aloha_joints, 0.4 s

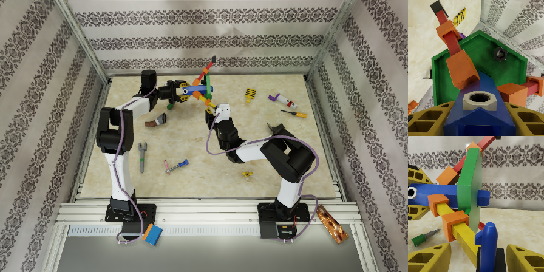R joints 44 104 43 56 32 9, 395 -41 178, 97 22 -9, 21 -97 -10, 47. L joints -6 121 83 13 59 -102, 500 82 182, 32 -92 -23, 60 1 80, 38. Camera -173 -11 966, 49 2 -87, 0 -100 -2
[-0.113, 2.115, 1.449, 0.222, 1.028, -1.783, 0.41, 0.770, 1.814, 0.748, 0.970, 0.559, 0.150, 0.50]

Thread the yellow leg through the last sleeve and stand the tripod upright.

[-0.101, 2.116, 1.461, 0.201, 0.982, -1.775, 0.00, 0.809, 1.714, 0.630, 0.974, 0.630, 0.159, 0.51]
